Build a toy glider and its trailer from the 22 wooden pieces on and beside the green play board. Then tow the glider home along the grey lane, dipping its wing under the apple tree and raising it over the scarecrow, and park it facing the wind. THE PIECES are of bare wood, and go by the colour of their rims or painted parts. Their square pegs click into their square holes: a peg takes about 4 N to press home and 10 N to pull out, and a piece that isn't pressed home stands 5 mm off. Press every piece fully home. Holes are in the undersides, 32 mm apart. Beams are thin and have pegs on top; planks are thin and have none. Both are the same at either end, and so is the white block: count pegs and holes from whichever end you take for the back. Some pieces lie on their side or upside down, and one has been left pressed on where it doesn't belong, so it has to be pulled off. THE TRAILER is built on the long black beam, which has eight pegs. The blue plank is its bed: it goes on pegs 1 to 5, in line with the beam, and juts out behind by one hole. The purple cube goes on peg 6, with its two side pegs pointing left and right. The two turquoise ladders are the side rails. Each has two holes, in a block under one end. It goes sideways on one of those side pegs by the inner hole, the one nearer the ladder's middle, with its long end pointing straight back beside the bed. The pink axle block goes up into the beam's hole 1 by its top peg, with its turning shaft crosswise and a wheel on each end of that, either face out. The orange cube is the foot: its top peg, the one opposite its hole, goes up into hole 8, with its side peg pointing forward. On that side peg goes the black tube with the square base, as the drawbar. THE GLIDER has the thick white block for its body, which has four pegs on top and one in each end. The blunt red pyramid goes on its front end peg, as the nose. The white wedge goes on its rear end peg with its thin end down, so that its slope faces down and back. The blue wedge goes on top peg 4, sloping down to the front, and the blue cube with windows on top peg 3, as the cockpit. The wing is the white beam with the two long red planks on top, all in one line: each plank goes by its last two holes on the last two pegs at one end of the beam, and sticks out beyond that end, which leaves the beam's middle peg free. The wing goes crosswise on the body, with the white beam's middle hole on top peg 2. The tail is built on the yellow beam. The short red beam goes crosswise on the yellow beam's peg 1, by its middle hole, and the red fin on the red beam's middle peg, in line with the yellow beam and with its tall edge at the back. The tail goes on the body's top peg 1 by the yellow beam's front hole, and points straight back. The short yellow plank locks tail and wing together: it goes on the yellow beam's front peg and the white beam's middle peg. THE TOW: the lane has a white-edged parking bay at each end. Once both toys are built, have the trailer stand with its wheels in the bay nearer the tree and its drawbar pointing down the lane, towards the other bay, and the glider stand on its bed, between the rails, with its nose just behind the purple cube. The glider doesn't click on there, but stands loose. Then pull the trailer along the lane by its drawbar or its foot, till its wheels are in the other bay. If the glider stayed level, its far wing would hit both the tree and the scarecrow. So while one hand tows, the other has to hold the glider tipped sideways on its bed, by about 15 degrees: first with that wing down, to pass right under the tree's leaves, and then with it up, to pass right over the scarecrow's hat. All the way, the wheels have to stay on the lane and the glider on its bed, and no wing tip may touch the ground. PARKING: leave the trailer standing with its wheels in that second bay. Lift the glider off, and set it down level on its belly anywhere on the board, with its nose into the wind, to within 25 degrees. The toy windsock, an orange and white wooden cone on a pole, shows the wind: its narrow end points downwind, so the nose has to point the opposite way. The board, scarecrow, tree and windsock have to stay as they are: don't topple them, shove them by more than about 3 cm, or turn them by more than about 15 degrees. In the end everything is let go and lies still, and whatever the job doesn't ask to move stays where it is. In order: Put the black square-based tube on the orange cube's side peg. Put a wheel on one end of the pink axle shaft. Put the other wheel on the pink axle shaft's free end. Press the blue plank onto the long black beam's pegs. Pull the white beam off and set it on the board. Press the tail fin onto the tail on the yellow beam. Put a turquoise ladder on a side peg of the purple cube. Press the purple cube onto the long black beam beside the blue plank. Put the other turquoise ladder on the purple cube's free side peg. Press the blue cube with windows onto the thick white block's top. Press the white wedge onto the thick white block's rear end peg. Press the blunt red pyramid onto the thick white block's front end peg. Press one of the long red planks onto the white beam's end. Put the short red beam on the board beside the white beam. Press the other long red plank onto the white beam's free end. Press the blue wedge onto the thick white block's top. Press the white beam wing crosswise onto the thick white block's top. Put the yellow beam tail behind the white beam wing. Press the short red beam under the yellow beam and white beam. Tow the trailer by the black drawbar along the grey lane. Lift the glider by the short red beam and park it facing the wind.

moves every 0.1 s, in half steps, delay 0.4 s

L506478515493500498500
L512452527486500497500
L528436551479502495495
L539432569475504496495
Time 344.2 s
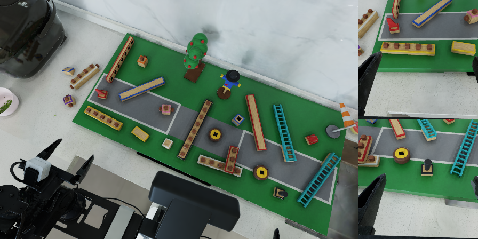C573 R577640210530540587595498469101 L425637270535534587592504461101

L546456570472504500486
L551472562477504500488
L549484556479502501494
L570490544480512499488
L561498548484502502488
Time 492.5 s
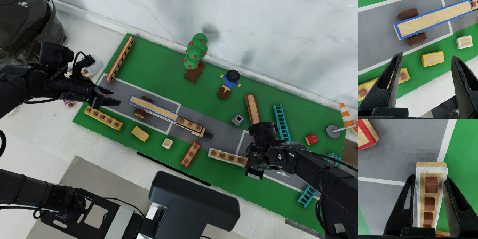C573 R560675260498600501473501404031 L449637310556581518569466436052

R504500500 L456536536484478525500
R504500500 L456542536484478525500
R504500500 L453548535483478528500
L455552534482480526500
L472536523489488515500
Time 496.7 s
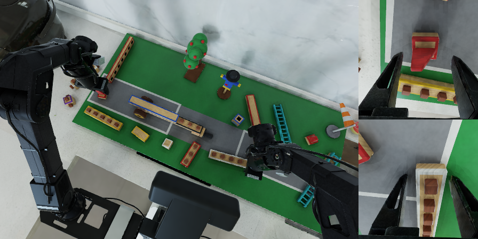C573 R562677259499600499472499404049 L423673329500600500598500480052

L504506499499502498460
L504502499499502498460
L504500499500502500461
L506500498500502500470
L506500498499502498470
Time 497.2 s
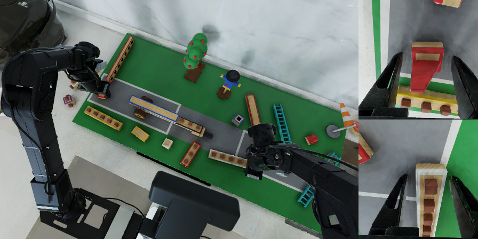C573 R562677259499600499472499404049 L422678328500600499598499480039

L503500501499500498470
R498468501 L508476493500502500490
R496438501 L515454484
R506420500508492499500 L526446467500504500490
R511418496512484498500 L534450455502506499490
R517424487509482496500 L535462444498508501490
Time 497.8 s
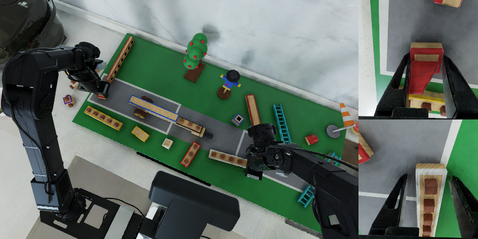C573 R562675258499600496473496404049 L423676327501600498598499479031

R518438485509480496500 L535468440496508501490
R520450484511478494500 L538468441496506501490
R521456482511476494500 L540468440496508500490
R521464477509476495500 L542470441498508501490
R523468476509478495500 L545472443498508501490
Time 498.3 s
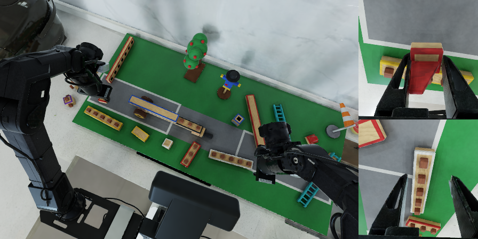C573 R564658256501600503488504401049 L431666316501600497597499475031

R523472476509478495500 L548474441498510501490
R523474476511478494500 L550478445498510501490
R523476476511478494500 L552480444498510501490
R523476476509478495500 L551480447498510501490
R522478479509478495500 L555482447498510501490
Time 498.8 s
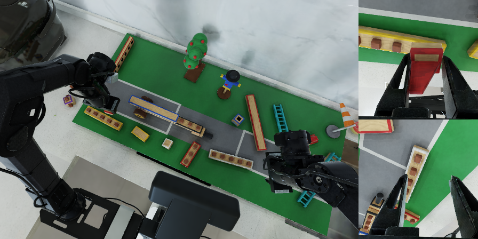C573 R568651252502599510510510401049 L440660303500600496596499471031

R522480479509478496500 L558486450500510500490
R521480477509478496500 L560488454500510500490
R523480476511478494500 L563490457500510500490
R521478477511478494500 L566492460500512500490
R521478477509480496500 L566496460500512500490
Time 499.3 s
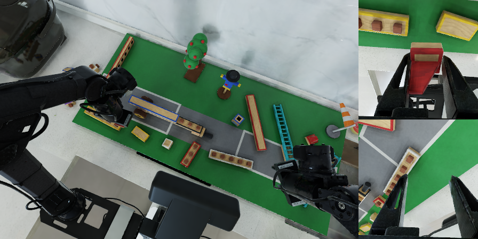C573 R573646247503598518533516407049 L453656290498600494594500465031

R522476479509480496500 L568498464502510499490
R522476479509480495500 L571500467502510499490
R522476479509482495500 L571502467502510499490
R518478480507486495500 L572506471502510499490
R515480484505490496500 L573510473502510499490
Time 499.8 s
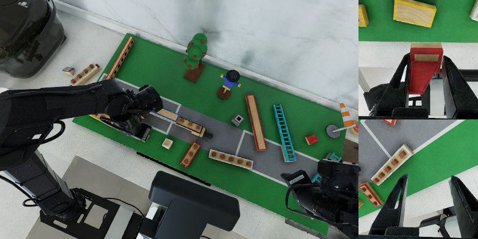C573 R578640242501596527555522419049 L470654280498600495591500458031

R511482485506488498500 L574510474502508499490
R510488492504494499500 L573514477502508499490
R507494495 L574516481503508497490
L575518483503508497490
L569518485504506499490
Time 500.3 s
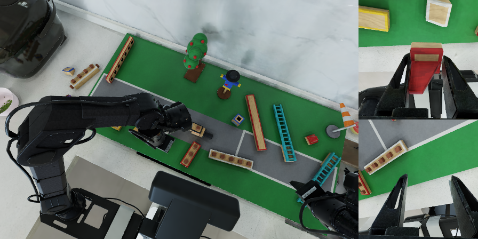C573 R581636238499595531566524429049 L487657273498600497588500452031

L558518489504504499490
L548516491502504499490
L538512494502504499490
L530510495
L520510497
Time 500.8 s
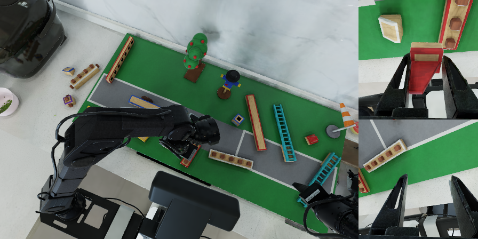C573 R582636238499595531566524429049 L503662270499600499585500447031

L514512497
L512512498501502497490
L512512498
L509510496
L509512495
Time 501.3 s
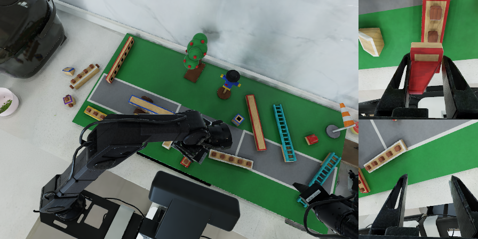C573 R582636238499595531566524429049 L508665269499600499584500446031

L509510496
L506506498
L504500499
hold
hold
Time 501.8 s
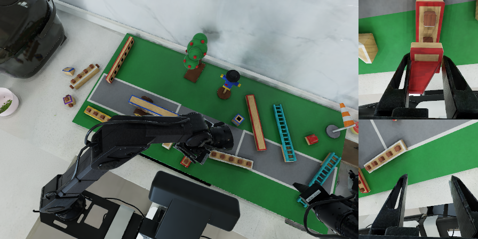C573 R582636238499595531566524429049 L510667268499600499584500446031

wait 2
L498504501
L496510500499502498490
L494514500
L494514500
L497512499
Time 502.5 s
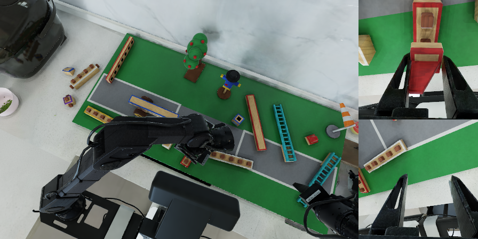C573 R582636238499595531566524429049 L511668268500600500584500445031

L497510499
L500508500
L500506500
L498506501
L498506501
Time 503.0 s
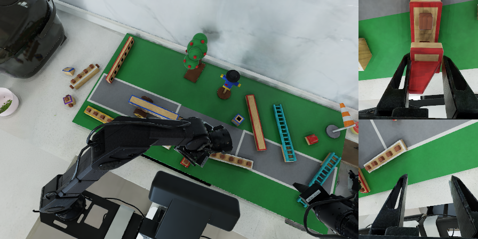C573 R582636238499595531566524429049 L510671267501600500583499444031

L498506501
L498504501
L498504501
L498504501
L498504501
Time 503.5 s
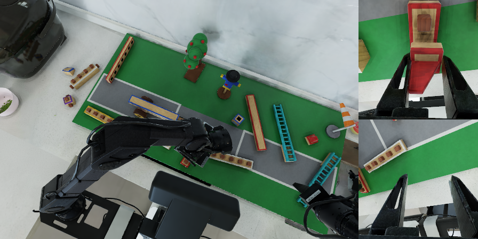C573 R582636238499595531566524429049 L511671267501600500583499444031

L498504501
L498504501
L498504501
L498504501
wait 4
L497494503
L498484507
L497484510502496499490
L499486509
L501486504
L501490502
L502494499
L502496499
L503496501
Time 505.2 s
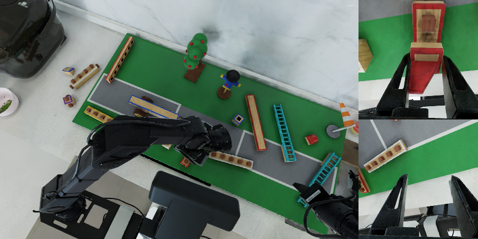C573 R582636238499595531566524429049 L510671268500600499584500445031

L504498499
L504502499
L504504499
L503504497
L503504497
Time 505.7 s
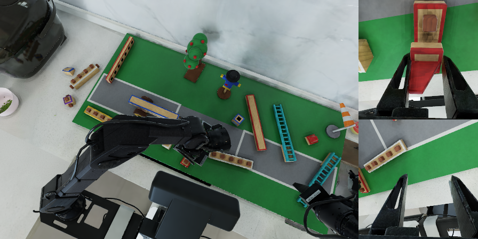C573 R582636238499595531566524429049 L510671268501600499584499445031

L501504497
L501504497
L503502497
L503502497
L501504497
L501504497
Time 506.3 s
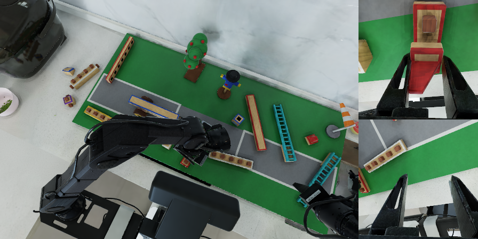C573 R582636238499595531566524429049 L510671268502600500584498446031

L501502497
L501502497
L501502497
L502502499
L501502497
L503494497
L504486499
L504486499
L505486502
L503488503
L503492501
L502494499
L504496499500502500490
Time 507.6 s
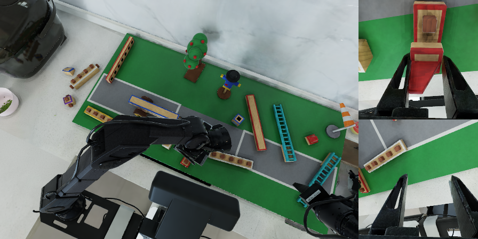C573 R582636238499595531566524429049 L510671268500600499584499446031

L501496497
L504494499
L504490500
L504492500500502496490
L504492499
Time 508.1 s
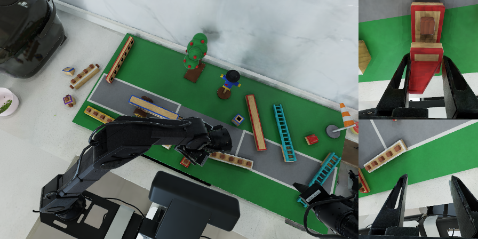C573 R582636238499595531566524429049 L510673268499600499584500446031

L504492499
L504490499
L503490501
L503490501
L504488500
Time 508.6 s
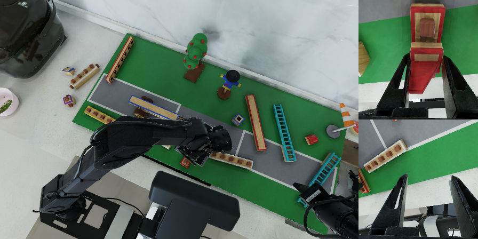C573 R582636238499595531566524429049 L510673268500600500584500445031

L503490501
L503494501
L501494502
L500496500
hold
L498502501
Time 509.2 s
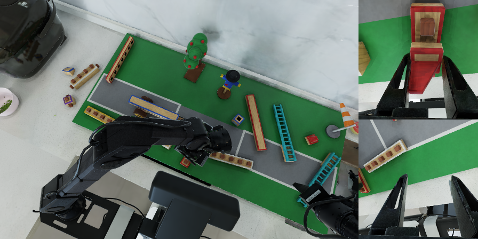C573 R582636238499595531566524429049 L510673268500600500583500445031

L496510501501498502490
L496512500
L495514498499500503490
L495514498
L495514498
L495512498
L495512498
L495510498
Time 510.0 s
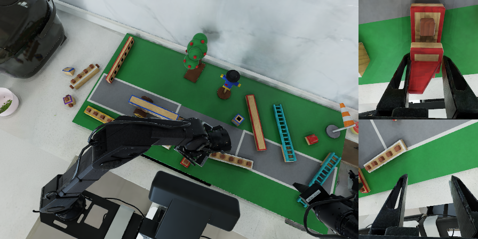C573 R582636238499595531566524429049 L510673268501600500584499445031

L495510498
L495510498
L495508498
L496506500
L497506499
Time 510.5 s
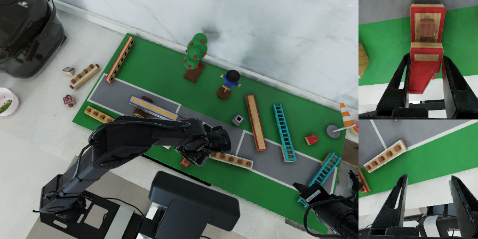C573 R582636238499595531566524429049 L510674268501600500584499445031

L497506499
L497506499
L497506499
L497506499
L497506499
L497506499
L497506499
L497504499
R522512509497500499500 L492478501
R542524516493498498500 L487450505
R559534521489500498500 L470436516500498500490
R564534523490500497500 L463432527502496493490
R562530524490500497500 L454434532502496493490
R562530522490498497500 L446446533
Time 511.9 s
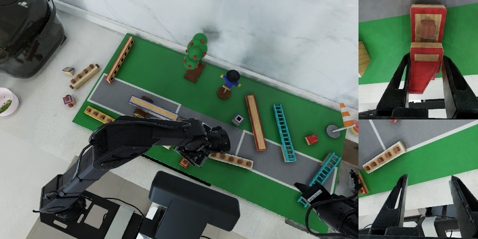C573 R585637239500595530567522430049 L507673267496600498583502444031

R562530524491498499500 L444454532500496496490
R563532521489500500500 L440456533500496496490
R564532523489498500505 L438456534502496495490
R564532523491498499505 L438460534502496495490
R564530523490498497500 L438464534503496497490
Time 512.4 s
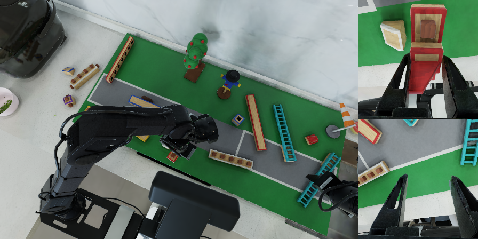C573 R600644244502597523570515430049 L495662273496600497584502446031

R562532522490498497500 L439466536503494497490
R562534522490498497500 L438468534502496495490
R563536519490498497500 L436470535502496495490
R558536519491498499500 L434472535505494496490
R556536518491498499500 L434474535505494496490
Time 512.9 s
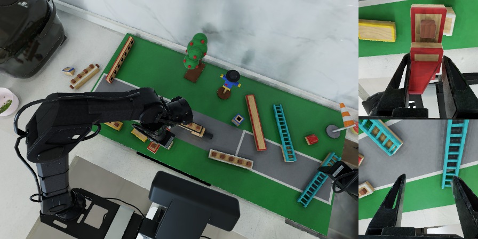C573 R615651249503599515572508431053 L479656280496600496585501448031

R553536516491498499500 L436474535502496495490
R542534514493498498500 L434476535503496497490
R529532510 L432480536506494498490
R522530509496500500500 L434480533505494496490
R515518505 L434482533503494497490
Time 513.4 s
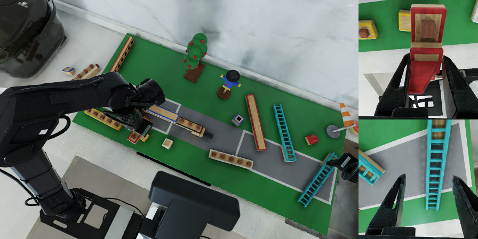C573 R629659254504600508573502432053 L463653288497600495586500449031

R507510502 L432486536504494499490
L432488536504494499490
L432490534506494498490
L432492534506494500490
L434494533506496500490
